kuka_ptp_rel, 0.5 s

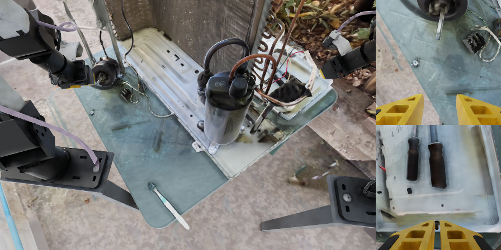R joints -14 156 91 -20 -28 -49, 444 -335 109, 18 44 -88, 63 -74 -24, 3. L joints 22 119 37 8 5 7, 288 418 184, 28 4 -96, 25 -97 3, 28. Camera -89 7 722, 44 12 -89, 13 -99 -7

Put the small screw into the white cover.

R: PTP_REL {A1 6.96, A2 -2.56, A3 -12.30, A4 13.85, A5 6.65, A6 0.13}
R: GRIP(0.7)
L: PTP_REL {A1 2.89, A2 13.67, A3 11.03, A4 -5.77, A5 -0.64, A6 -7.41}
L: GRIP(28.4)
